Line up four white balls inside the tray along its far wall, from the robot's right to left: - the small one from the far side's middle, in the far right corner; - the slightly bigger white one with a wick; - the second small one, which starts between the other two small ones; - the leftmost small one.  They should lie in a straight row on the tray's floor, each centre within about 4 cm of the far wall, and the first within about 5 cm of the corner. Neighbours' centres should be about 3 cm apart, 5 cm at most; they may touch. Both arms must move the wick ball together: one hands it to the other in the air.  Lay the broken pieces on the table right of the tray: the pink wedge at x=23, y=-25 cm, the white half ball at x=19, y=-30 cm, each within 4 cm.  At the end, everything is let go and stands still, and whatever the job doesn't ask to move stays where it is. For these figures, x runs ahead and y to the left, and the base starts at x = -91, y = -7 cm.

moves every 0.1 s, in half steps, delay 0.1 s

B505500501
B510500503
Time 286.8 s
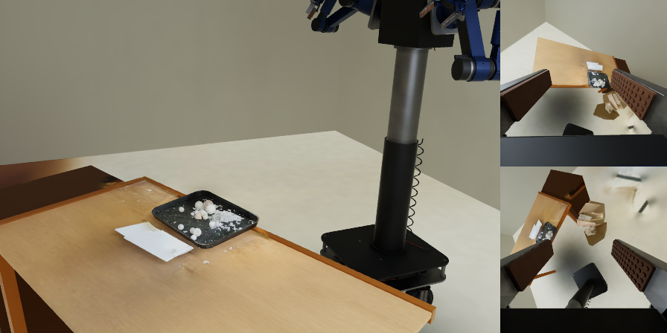C520 R571513861447583483521533592076 L637511610426562474443462572075 E500547

B515500505
B518500505
B519500506
B519500506
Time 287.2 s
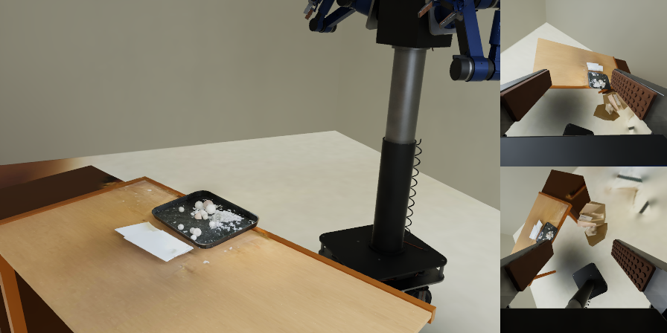C520 R567513859448583482520532592076 L635510609426562473442462572075 E500547

B519500506
B519500506
B519500506
B519500506
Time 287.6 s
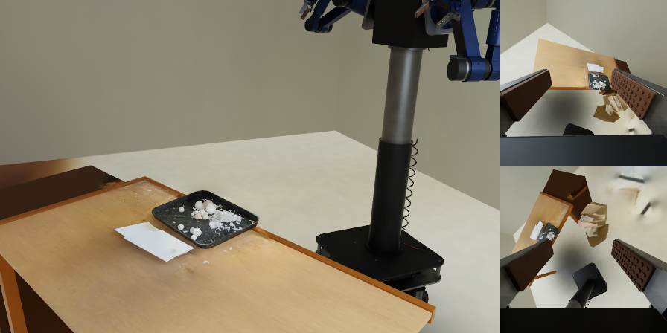C520 R562513856448583482519532593076 L632510607426562472441462571075 E500547

B519500506
B519500506
B519500506
B519500506
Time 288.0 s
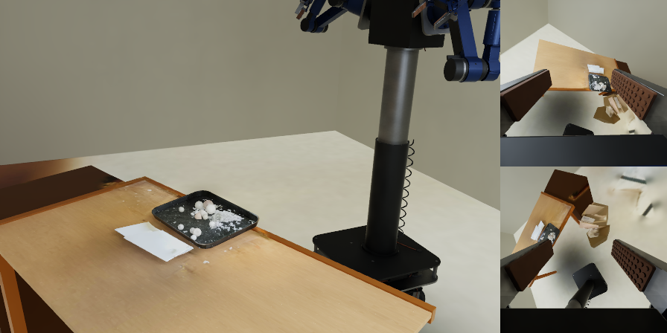C520 R556513853448583481518532593076 L629510605427562471440462571075 E500547

B519500506
B519500506
B520500506
B520500506
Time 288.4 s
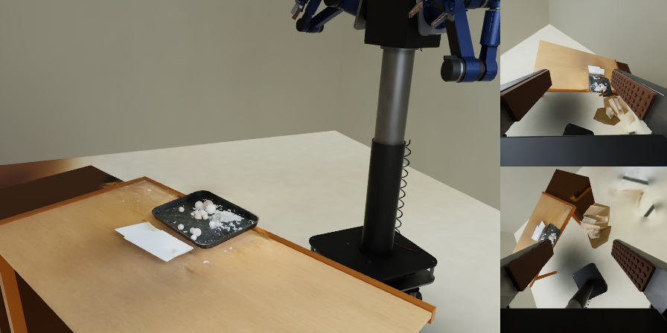C520 R550513851448583480517532593076 L626510603427562470440462570075 E500547

B520500506
B519500506
B519500506
B519501506
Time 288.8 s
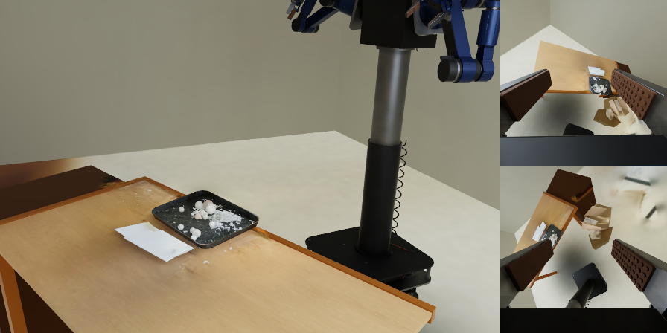C520 R544513848448583480516532593076 L622510601427562470439462569075 E500547

B519501506
B519501506
B519501506
B519501506
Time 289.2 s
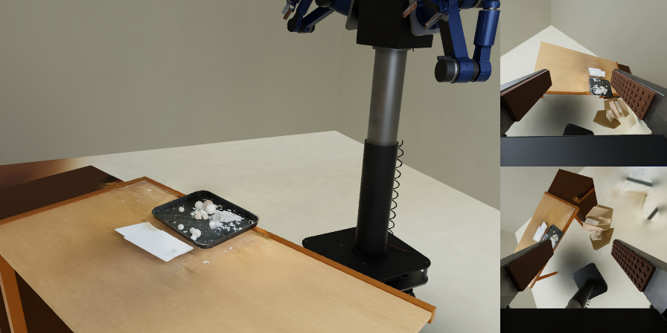C520 R538513845449583479515532593076 L620510598428562469438462569075 E500547

B519501506
B519501506
B519500506
B520500506
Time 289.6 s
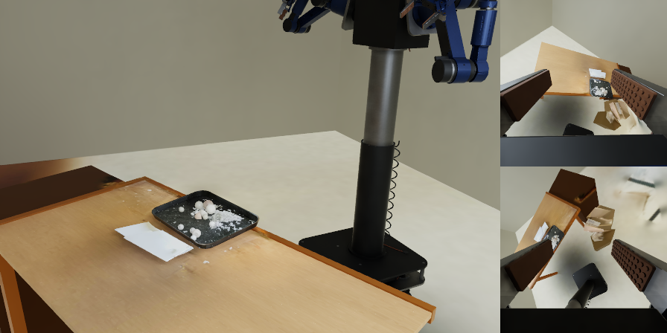C520 R532513841449583479514532594076 L617510596428562468437462568075 E500547

B520500506
B520501506
B519501506
B519501506
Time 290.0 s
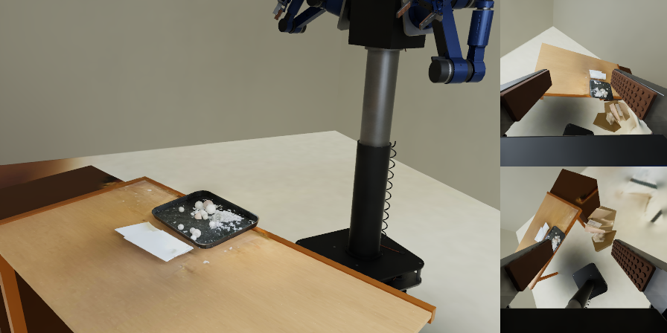C520 R526513838449583478513532594076 L614510594428562467436462567075 E500547

B519501506
B519501506
B519501506
B519501506
